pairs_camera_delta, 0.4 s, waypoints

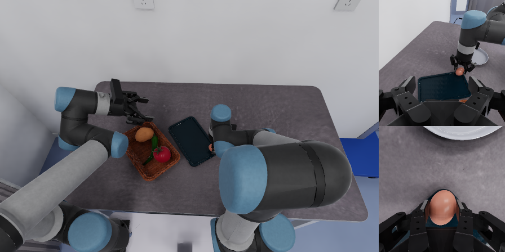R 124 105 1036, 2 54 84, -17 83 -53, 41. L -154 -63 807, 80 6 60, 33 79 -52, 85. Camera 967, -2 -55 -84

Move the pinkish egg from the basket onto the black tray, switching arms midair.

R: position x=-1 y=-21 z=-32 rotation rx=+0.2 ry=+0.0 rz=+0.0 grip=+27 | L: position x=+0 y=+0 z=+0 rotation rx=+0.1 ry=+0.0 rz=+0.0 grip=+1
